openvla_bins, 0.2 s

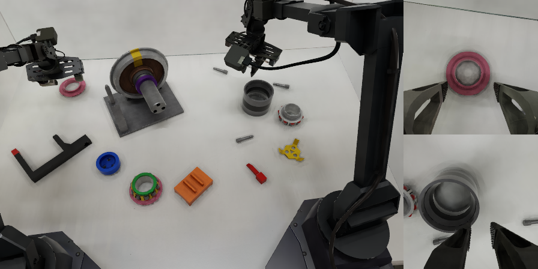R 136 -184 837, 1 56 83, -82 -47 32, 20. L -423 -170 911, -9 14 99, 98 -17 12, 67. Camera 715, -1 -56 -83

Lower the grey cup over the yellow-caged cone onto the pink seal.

128 130 130 128 128 128 72 128 128 128 128 128 128 253
